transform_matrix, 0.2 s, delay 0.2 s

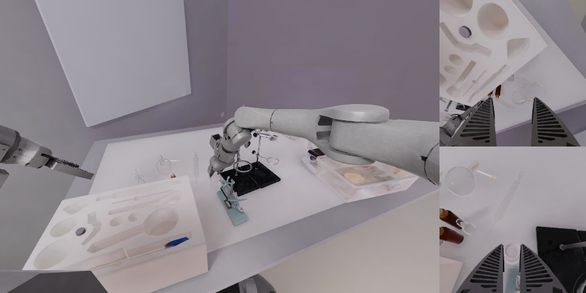R 441 52 97, 43 25 -87, 51 -86 0, 33. L 224 476 281, 53 -31 -79, 50 87 0, 80. Base. Camera -235 23 636, 87 0 -50, 0 -100 0
right matrix: 0.745 0.510 0.429 0.441 0.445 -0.860 0.250 0.052 0.497 0.004 -0.868 0.097; gripper: 0.033
left matrix: -0.681 0.500 0.535 0.224 0.396 0.866 -0.306 0.476 -0.617 0.003 -0.787 0.281; gripper: 0.080
base: 0.000 0.000 0.000

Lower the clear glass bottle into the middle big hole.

right matrix: 0.748 0.505 0.431 0.442 0.439 -0.863 0.251 0.052 0.498 0.001 -0.867 0.101; gripper: 0.028
left matrix: -0.681 0.499 0.536 0.224 0.394 0.866 -0.307 0.476 -0.617 0.002 -0.787 0.281
